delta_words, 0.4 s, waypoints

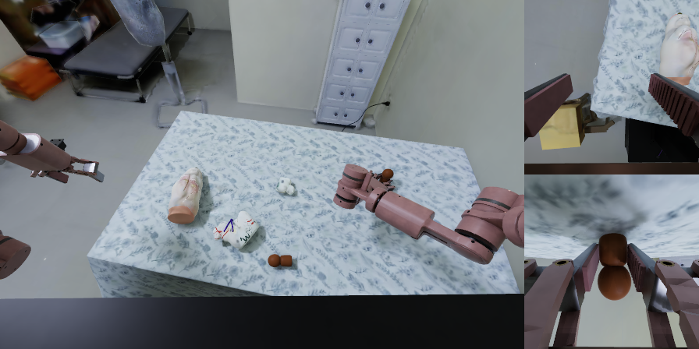R 429 698 529, 67 48 57, -65 0 76, 31. L -446 499 379, 1 95 30, 100 -1 2, 81. Base. Head 0 52. Camera 722, 0 78 62, 100 0 0

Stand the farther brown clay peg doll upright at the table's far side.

R down 4 away 3 close 31 L right 0 B499500500 E500499
